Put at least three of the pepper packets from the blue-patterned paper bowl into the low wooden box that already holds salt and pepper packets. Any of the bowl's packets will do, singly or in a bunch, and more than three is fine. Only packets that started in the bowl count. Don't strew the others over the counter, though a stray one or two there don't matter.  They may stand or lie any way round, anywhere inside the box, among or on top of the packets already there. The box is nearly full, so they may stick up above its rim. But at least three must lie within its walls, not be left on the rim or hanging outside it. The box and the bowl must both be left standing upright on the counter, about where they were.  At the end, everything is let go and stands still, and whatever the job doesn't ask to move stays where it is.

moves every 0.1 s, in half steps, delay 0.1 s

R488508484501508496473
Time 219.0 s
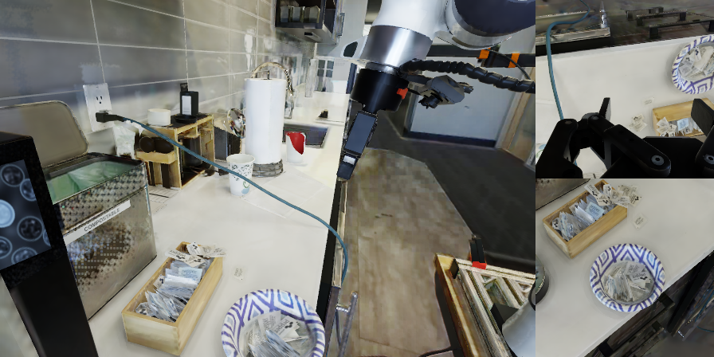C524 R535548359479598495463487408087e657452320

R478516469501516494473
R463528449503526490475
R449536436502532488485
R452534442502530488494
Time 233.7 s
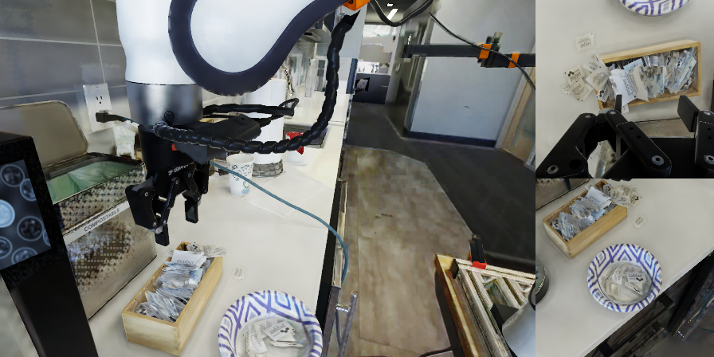C524 R468567340500600500459500409063e582460340

hold
hold
hold
hold
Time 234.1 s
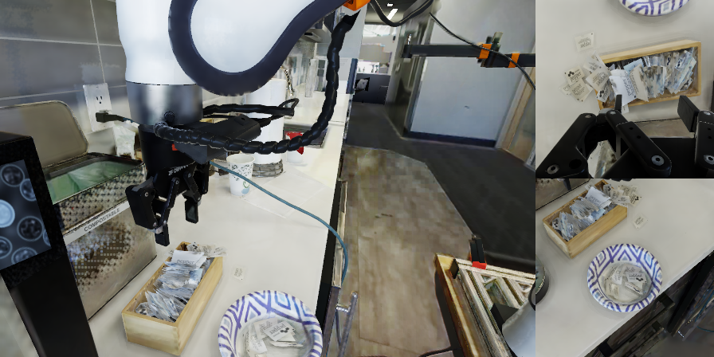C524 R468567340500600500459500409063e582460340

hold
hold
hold
hold
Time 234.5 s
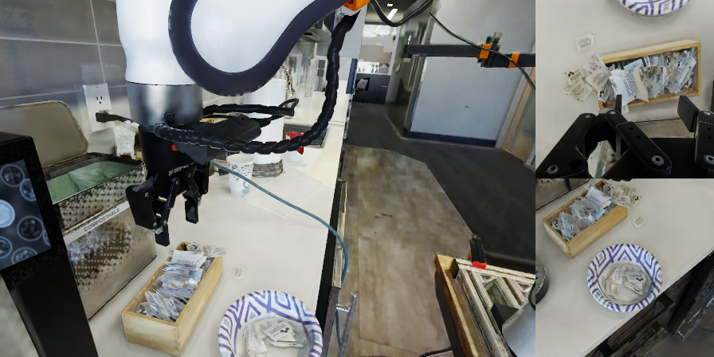C524 R468567340500600500459500409063e582460340

done
